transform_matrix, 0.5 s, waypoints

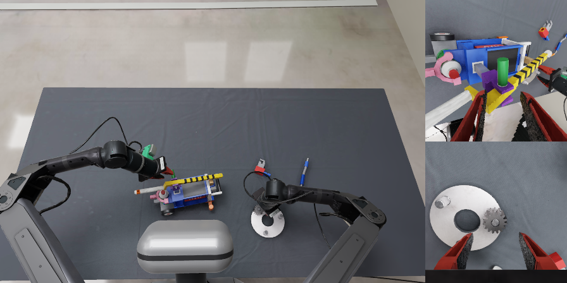R 337 -249 78, 5 1 -100, 83 55 5, 66. L 408 104 260, 4 -51 -86, 18 -84 51, 35. Camera 65 -30 1208, 45 -3 -89, -3 -100 2
right matrix: -0.548 0.835 0.051 0.337 0.836 0.549 0.006 -0.249 -0.023 0.046 -0.999 0.078; gripper: 0.066
left matrix: 0.983 0.181 0.037 0.408 0.174 -0.839 -0.515 0.104 -0.062 0.512 -0.857 0.260; gripper: 0.035

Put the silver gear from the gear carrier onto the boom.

right matrix: -0.532 0.847 -0.003 0.335 0.847 0.532 0.000 -0.245 0.002 -0.003 -1.000 0.027
left matrix: 0.983 0.182 0.037 0.408 0.175 -0.839 -0.515 0.104 -0.063 0.513 -0.856 0.260; gripper: 0.036
